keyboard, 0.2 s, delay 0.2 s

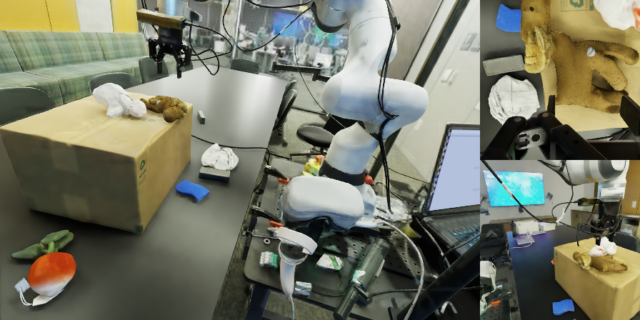R -217 174 835, -2 100 -2, -97 -2 22, 68. Camera 566, 8 49 87, 99 -15 0

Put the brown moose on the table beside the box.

> x1
